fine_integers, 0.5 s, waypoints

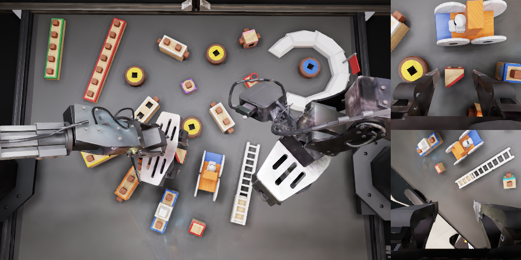R -12 -120 238, -30 25 -92, 58 -72 -38, 50. L 39 36 31, -8 -25 -97, -96 28 0, 55. Camera 3 0 712, 14 0 -99, 0 -100 0
-1216,-12010,23844,-26155,-9525,2809,4951,3898,3574,3145,17545,-23333,2268,5503

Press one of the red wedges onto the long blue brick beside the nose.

-1219,-11999,23862,-26151,-9532,2800,5024,3726,3498,1702,17448,-23490,2096,5620
